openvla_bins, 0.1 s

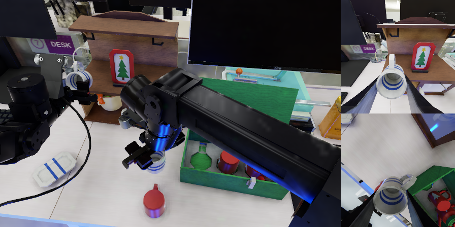R -39 101 561, -17 55 82, 74 -48 47, 54. L -252 -85 634, 15 -56 82, 99 10 -11, 54. Camera 607, 0 -69 -72

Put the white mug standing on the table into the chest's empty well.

134 123 128 128 129 129 126 130 133 127 123 128 128 125
